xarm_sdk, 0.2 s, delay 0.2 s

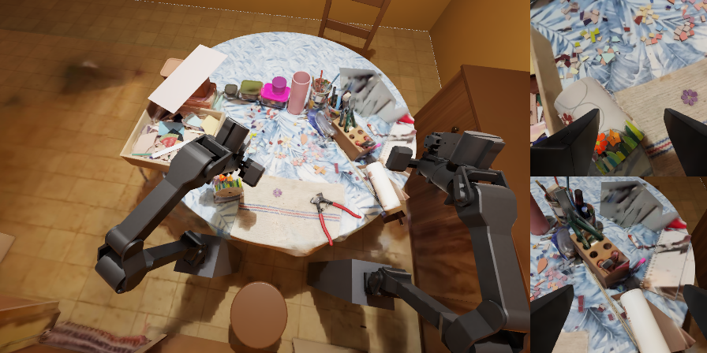R 354 -296 290, 77 5 -64, 4 -100 -3, 86. L 278 193 238, 51 -10 -85, -37 -92 -12, 50. Camera -7 71 815, 39 6 -92, 16 -99 1
right.set_servo_cartesian([354.4, -296.0, 290.0, -177.6, -50.4, 0.4])
right.set_gripper_position(850)
left.set_servo_cartesian([277.7, 193.5, 237.6, -172.2, -30.5, -26.1])
left.set_gripper_position(495)

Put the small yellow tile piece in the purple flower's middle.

left.set_servo_cartesian([234.7, 126.4, 148.6, -173.6, -13.6, -41.8])
left.set_gripper_position(242)
